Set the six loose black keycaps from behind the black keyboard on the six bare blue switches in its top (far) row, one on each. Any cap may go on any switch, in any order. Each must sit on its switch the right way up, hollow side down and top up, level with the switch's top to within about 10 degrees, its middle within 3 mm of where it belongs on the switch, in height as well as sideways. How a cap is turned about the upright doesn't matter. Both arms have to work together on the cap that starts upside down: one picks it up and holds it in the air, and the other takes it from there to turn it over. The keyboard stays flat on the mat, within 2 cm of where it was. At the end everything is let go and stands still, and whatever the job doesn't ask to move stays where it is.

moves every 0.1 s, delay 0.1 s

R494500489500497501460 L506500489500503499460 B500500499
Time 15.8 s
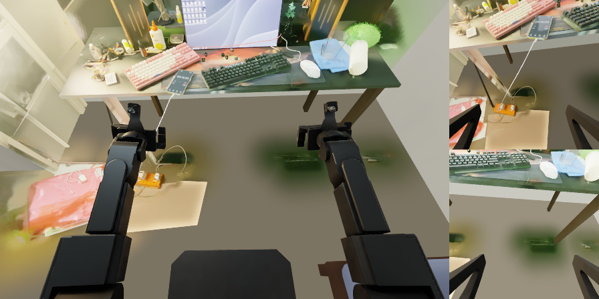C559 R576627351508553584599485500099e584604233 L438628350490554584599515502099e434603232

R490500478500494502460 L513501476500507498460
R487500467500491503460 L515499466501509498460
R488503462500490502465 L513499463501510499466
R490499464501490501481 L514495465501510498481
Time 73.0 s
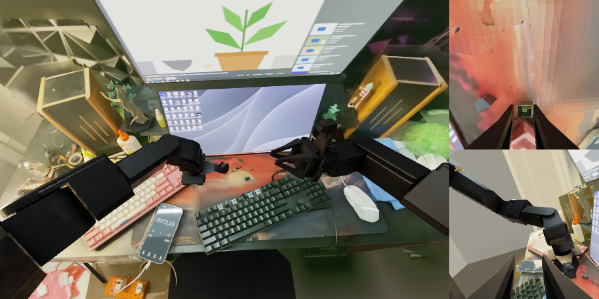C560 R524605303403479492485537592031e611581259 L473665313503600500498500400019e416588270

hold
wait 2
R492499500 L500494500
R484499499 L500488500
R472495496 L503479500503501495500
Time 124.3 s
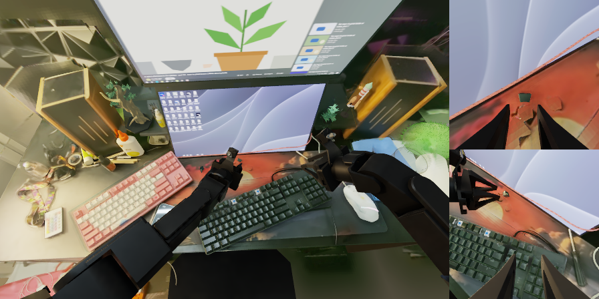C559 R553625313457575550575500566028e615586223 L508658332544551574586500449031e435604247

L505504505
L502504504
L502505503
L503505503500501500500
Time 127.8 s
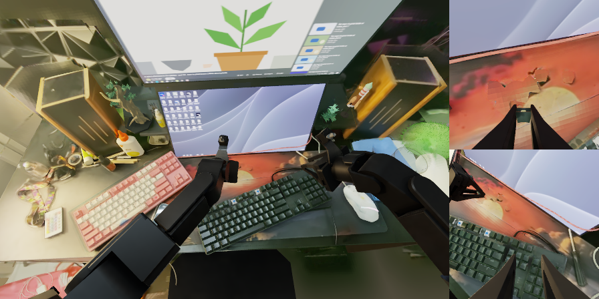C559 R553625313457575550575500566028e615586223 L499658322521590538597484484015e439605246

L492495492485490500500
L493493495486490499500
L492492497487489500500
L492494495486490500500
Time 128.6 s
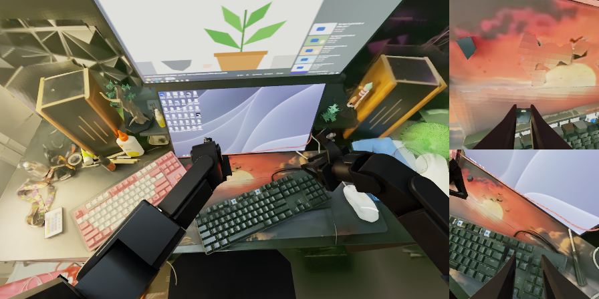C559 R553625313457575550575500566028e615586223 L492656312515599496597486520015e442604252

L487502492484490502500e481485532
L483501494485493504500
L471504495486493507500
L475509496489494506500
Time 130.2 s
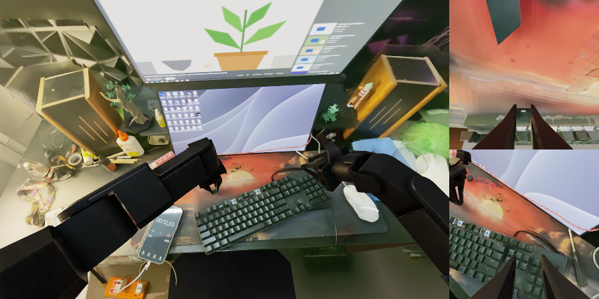C560 R552628310457575549575500566028e615589220 L487665302517593466591498541015e433595270

L490504500
L491503501
L491503501
L492502501
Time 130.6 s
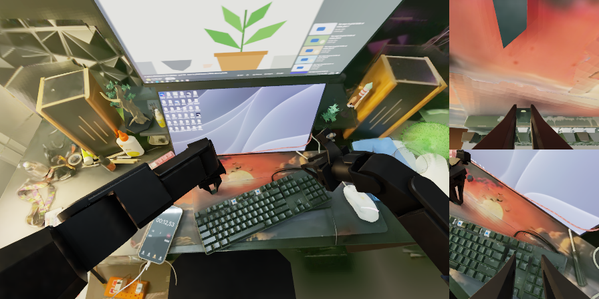C560 R552628310457575549575500566028e615589220 L486665302517592466591499541015e433595270

L495501500
hold
hold
hold
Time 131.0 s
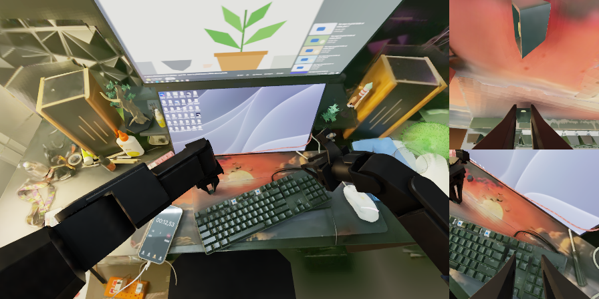C560 R552628310457575549575500566028e615589220 L484666302516593466591500542015e432595270

L500500500500500500514
L500500500500500500514
L500500500500500500509
hold
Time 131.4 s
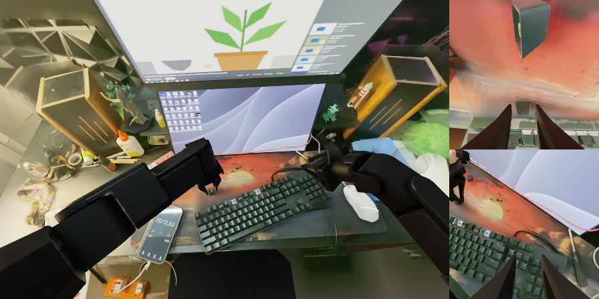C560 R552628310457575549575500566028e615589220 L484665302516593466591500542027e432595270

hold
hold
L500496500
L500492500501501500500
L499489501504506499500
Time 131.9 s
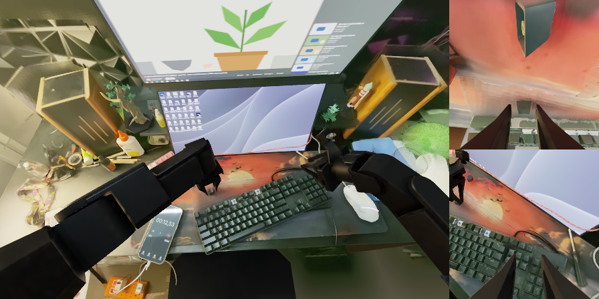C560 R552628310457575549575500566028e615589220 L484665302516592465591500543028e431595270

L501485502507510497500e483489508
L501488501510515496500e480488507
L498489504513518497500
L500491499512517496500
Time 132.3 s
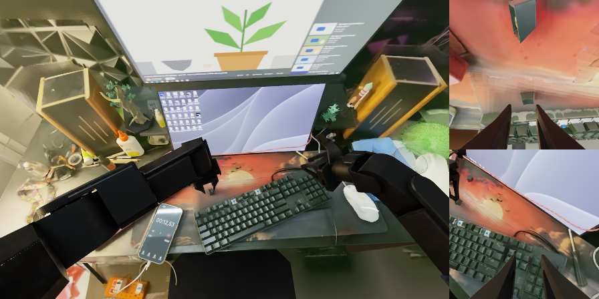C560 R552628310457575549575500566028e615589220 L482662303515595471595494530028e425592271

L502493496511518496500
L501494495511518496500
L500495492510517496500
L500495492510517496500e482493497
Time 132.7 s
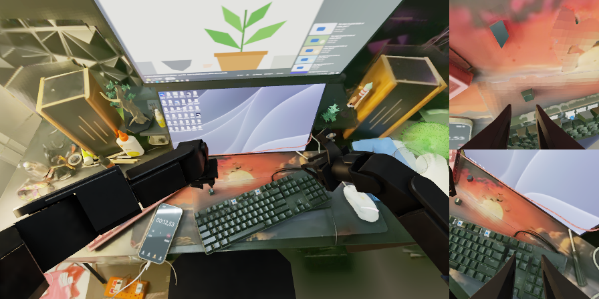C560 R552628310457575549575500566028e615589220 L481659304515598484599486506028e418590270

L501495493510518496500e483492498
L501494493509518496500
L501493496511517496500
L500493495511517496500
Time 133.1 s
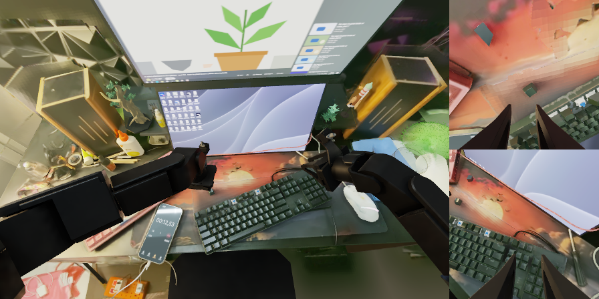C560 R552628310457575549575500566028e615589220 L480658303518598495596482480028e411587268

L500493494510517496500
L500494494510517496500
L501494494510517496500
L500494494510517497500
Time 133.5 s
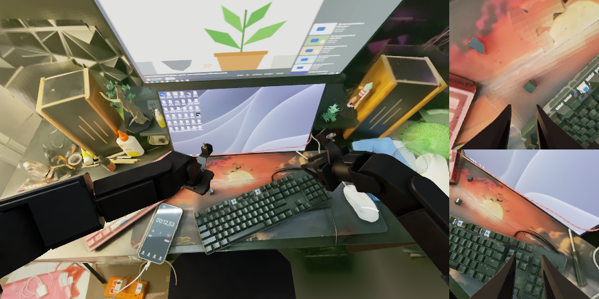C560 R552628310457575549575500566028e615589220 L479656302523597505588482456028e405584266

L500493496510517496500
L500492497510517496500
L498493498511517497500
L499493496510517497500
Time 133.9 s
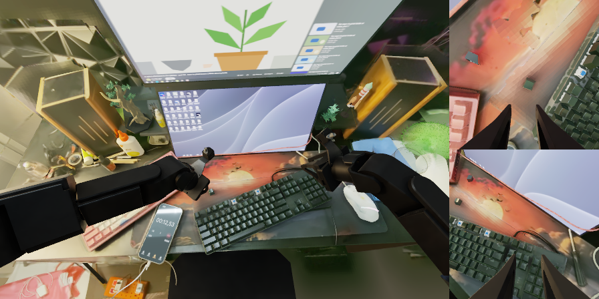C560 R552628310457575549575500566028e615589220 L479654302530594513574486434028e399580265

L500493496510516496500
L500493496510516496500e489492497
L499494496510517497500
L501498497508514497500
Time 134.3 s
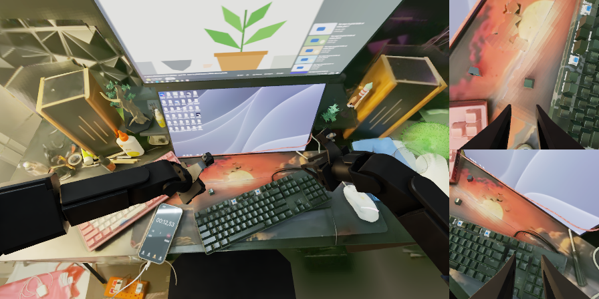C560 R552628310457575549575500566028e615589220 L478652302539590520556494417028e395576265

L502502497507512498500
L505508500505508499500
L503513501
L504515502
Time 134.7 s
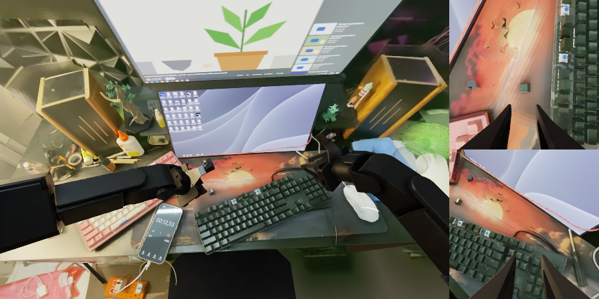C560 R552628310457575549575500566028e615589220 L479652301545587522544500410028e394574265

L509511501
L514509499
L512506498
L510507498
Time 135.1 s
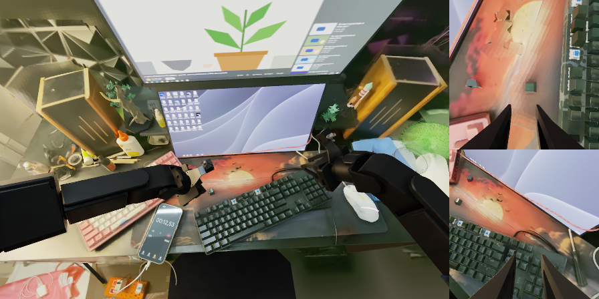C560 R552628310457575549575500566028e615589220 L478656303544587522544501410028e395575266

L510508498
L512509498
L512507497
L510505496
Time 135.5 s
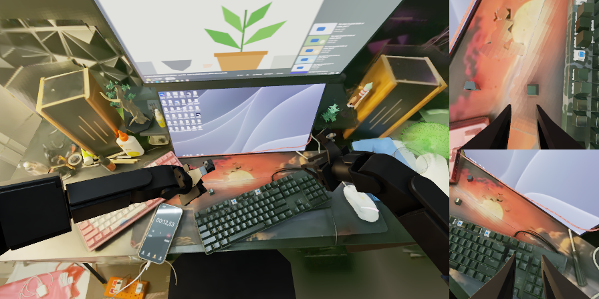C560 R552628310457575549575500566028e615589220 L479658304544587522544501410028e397576266

L509503496
L509502497
L509502497
L509502496
L508501497
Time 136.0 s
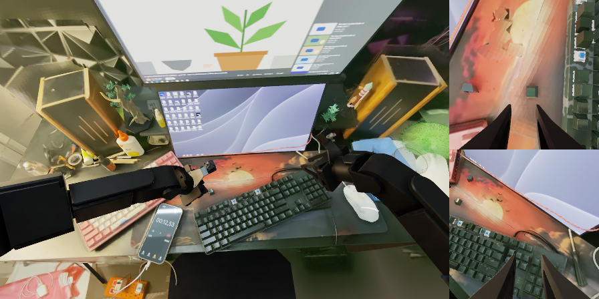C560 R552628310457575549575500566028e615589220 L480658303544587522544501410028e397577267

L504501499
hold
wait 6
L502502499500500500509
L504504499500500500509
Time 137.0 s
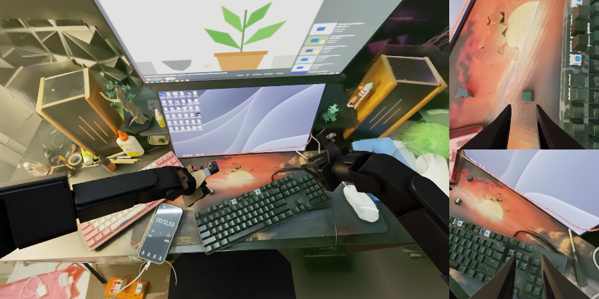C560 R552628310457575549575500566028e615589220 L482659303544587522543501410030e399577267

L505506498500500499505
L505507497
L502507496
L502507497
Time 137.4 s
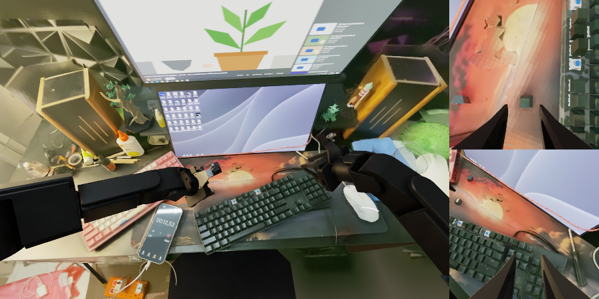C560 R552628310457575549575500566028e615589220 L484660303545586522542501409036e400578267

L503507499500500500500
L503509499
L502508498
L502508498
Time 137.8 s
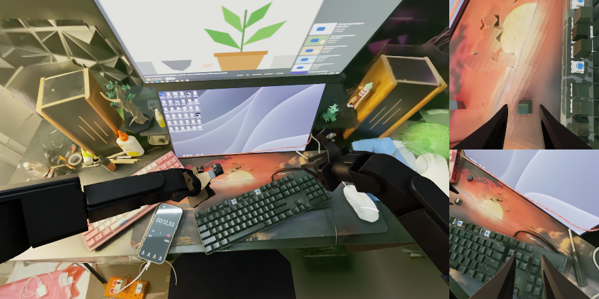C560 R552628310457575549575500566028e615589220 L485662303546586522542501409036e402580268

L502508499
L502508499
L501506498
L499503498
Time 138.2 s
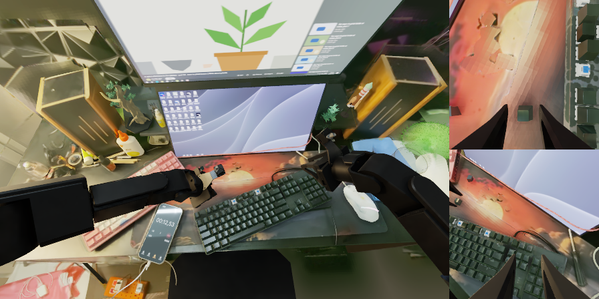C560 R552628310457575549575500566028e615589220 L486664304545586523543501409036e404581268

L499502497
L499502497
L499502497
L500502497
L499501498
hold
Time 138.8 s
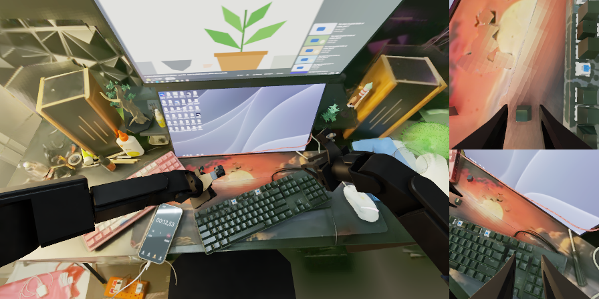C560 R552628310457575549575500566028e615589220 L486665303545586522543501410036e404581268

hold
hold
L500500500500500500476
L500500500500500500476
L499500500500500500487
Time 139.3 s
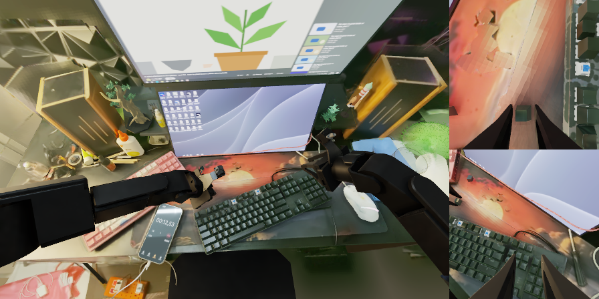C560 R552628310457575549575500566028e615589220 L486665303545586522543501410019e404581268

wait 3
L499495500
L498489500
L505477494501501500500
L510466490502502500500
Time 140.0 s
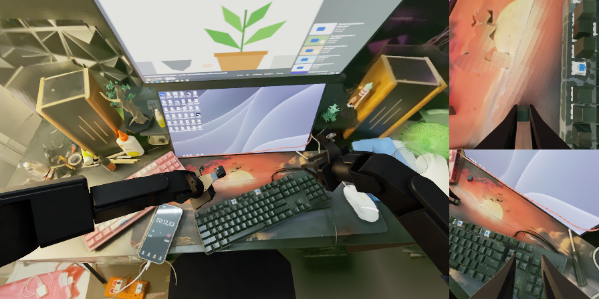C560 R552628310457575549575500566028e615589220 L486664302544587521542501409014e404581268

L524461480503504499500
L535460474504504499500
L536471474503504497500
L534485477501505496500
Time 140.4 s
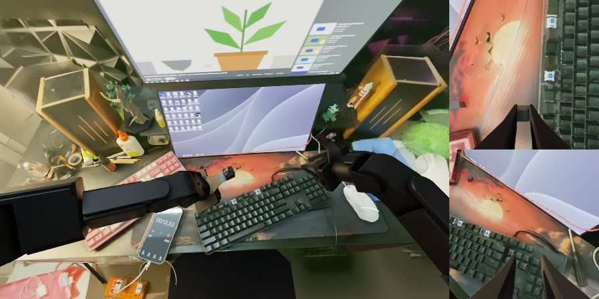C560 R552628310457575549575500566028e615589220 L492652297541588525541507409014e402581267

L524493486500503498500
L514499496
L509505499
L507508500
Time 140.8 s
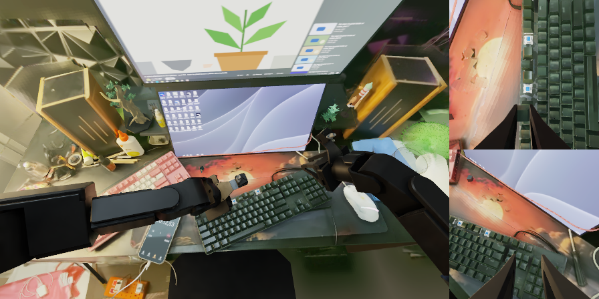C560 R552628310457575549575500566028e615589220 L499650292543587524538507408014e406583267

L506509501
L504509502e506507497
L504509501e506507496
L505508503
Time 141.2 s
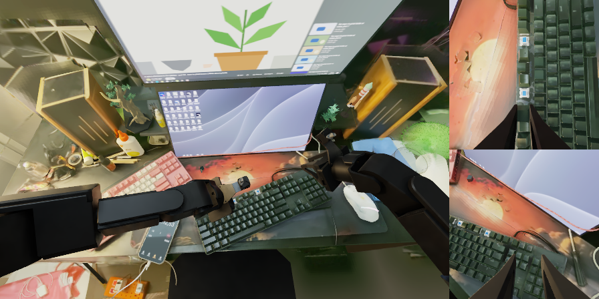C560 R552628310457575549575500566028e615589220 L500653291543587523537506407014e408585267

L504505507
L503502507
L502500505
L503499504
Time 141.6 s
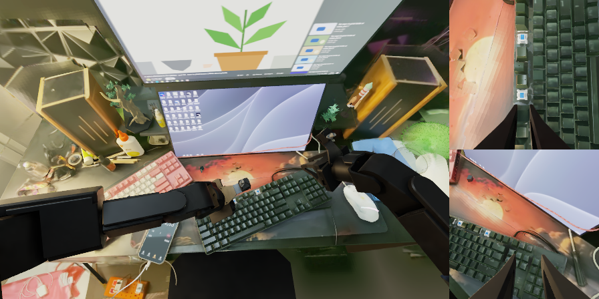C560 R552628310457575549575500566028e615589220 L501656292543587523537506407014e409586266

L503498504
L503498504
L502499503
L501500502
hold
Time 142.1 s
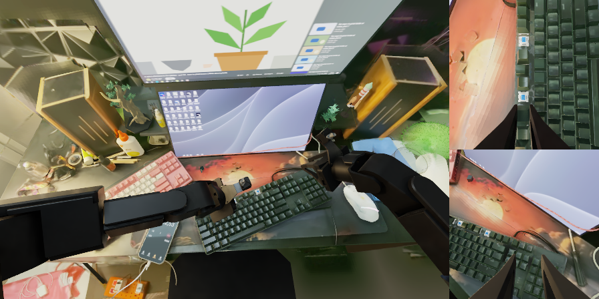C560 R552628310457575549575500566028e615589220 L501655292544587523538506408014e409586267

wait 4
L502501502501501499500
L503503503501501498500
L503505503501500497500
L503505504501500497500
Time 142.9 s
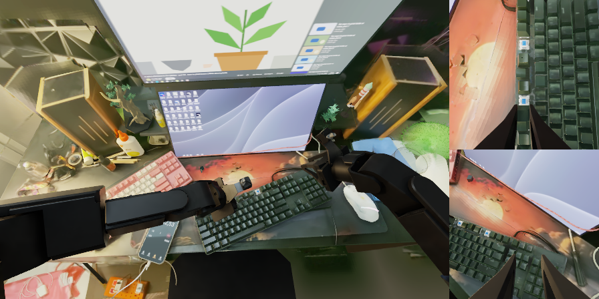C560 R552628310457575549575500566028e615589220 L503656293546585524537506407014e410587267

L501505502
L502506501500500499500
L503506501
L502505500
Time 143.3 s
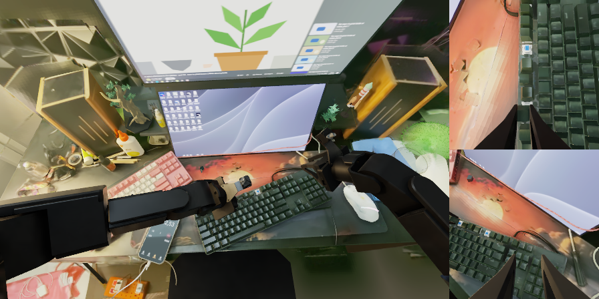C560 R552628310457575549575500566028e615589220 L504657295549584525537506407014e410587267

L501505499
L501506499
L500505498
L499504497
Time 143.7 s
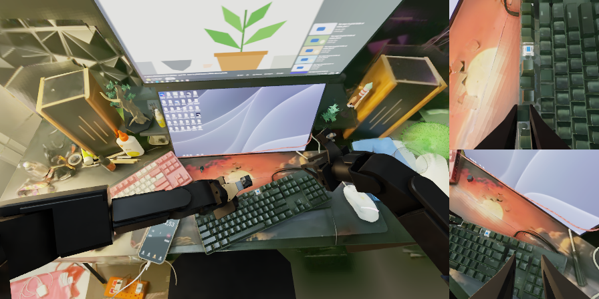C560 R552628310457575549575500566028e615589220 L505658296549584525537507407013e412587267

L500502497
L500502497
L500502497
L500502497
L500502497
L500501498
hold
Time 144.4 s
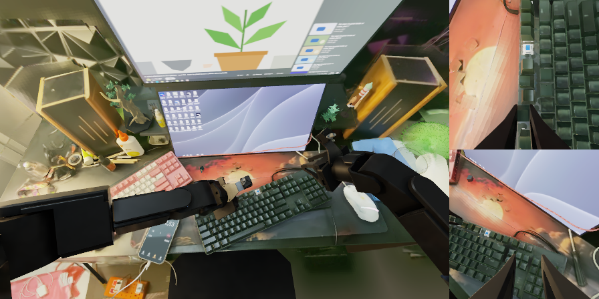C560 R552628310457575549575500566028e615589220 L504659295549584525537506407013e412588267

hold
L500500498
L500501497
L500500498
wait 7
L499500501501501500505
L499500501501500500505
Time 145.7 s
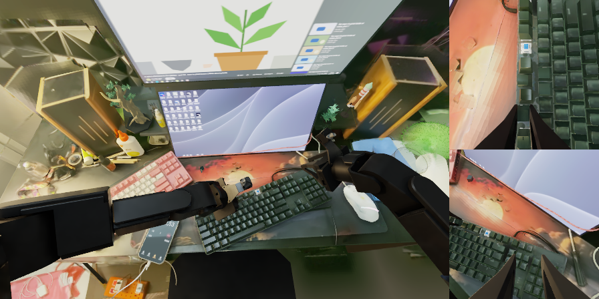C560 R552628310457575549575500566028e615589220 L504659295549584525537506407014e412588267

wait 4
L499499500
L500498500
L501496500
L501494500
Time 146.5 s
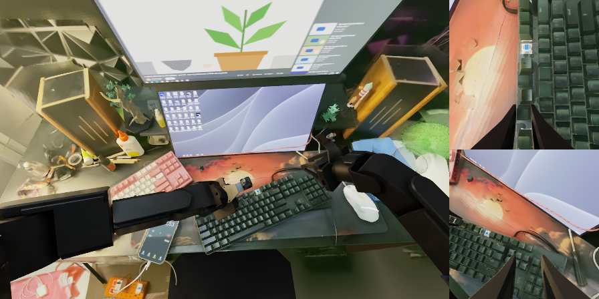C560 R552628310457575549575500566028e615589220 L504659295548584525537507407017e412588267

L501491499
L501490499
L498487500
L496486501
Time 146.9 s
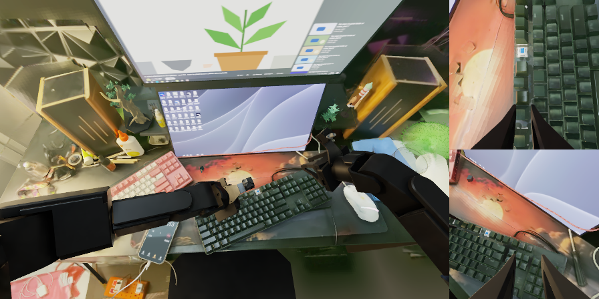C560 R552628310457575549575500566028e615589220 L506657293549584525536506407017e411587267

L485483512499499502500
L475482523497498504500
L479485524500498503500
L478491524500497503512
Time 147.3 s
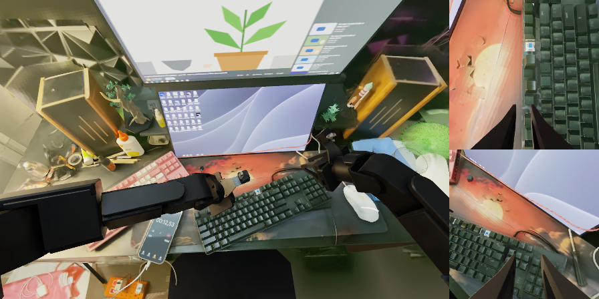C560 R552628310457575549575500566028e615589220 L500652297545586522537505407017e408584269

L476496520497498504512
L467498527497497506507
L471497528499496505500
L471500527499496506500
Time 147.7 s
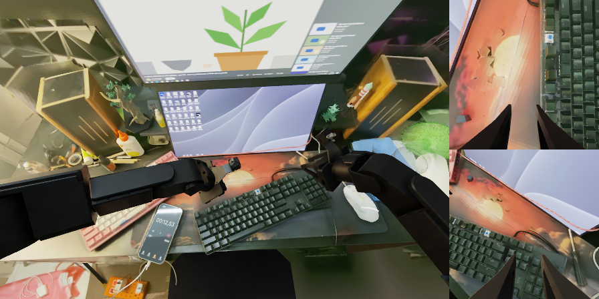C560 R552628310457575549575500566028e615589220 L493650303542589519538502408028e404579271

L470501523496497506500
L463499532497495507500e490487504
L468499528500495506500e491491501
L472503525499495505500
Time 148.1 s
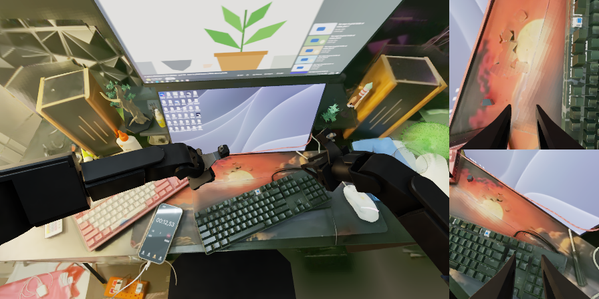C560 R552628310457575550575500566028e615589220 L484649311535592516540501408028e402574274

L475504521497497505500
L473504525498496506500
L480503518499497504500
L488509511499498502500
